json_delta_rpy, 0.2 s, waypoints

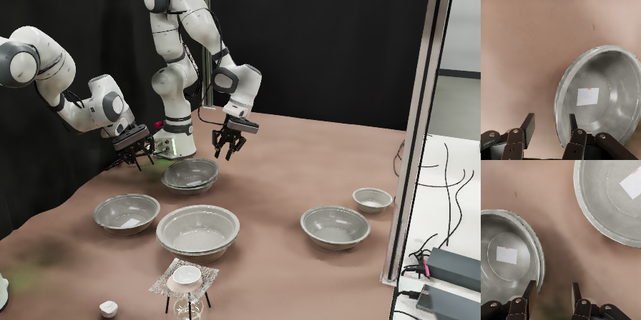R 92 126 139, 24 25 -94, -65 -68 -34, 44. L 300 334 119, -25 -27 -93, -65 -66 37, 44. Camera 984 -1109 860, -35 83 -43, 92 39 0

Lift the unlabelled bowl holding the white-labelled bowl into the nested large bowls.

{"right": {"position": {"x": 0.5, "y": -0.8, "z": 1.2}, "rotation": {"roll": 0.1, "pitch": 0.0, "yaw": 0.3}}, "left": {"position": {"x": -1.6, "y": 5.4, "z": 2.4}, "rotation": {"roll": 0.8, "pitch": -0.1, "yaw": -0.1}}}
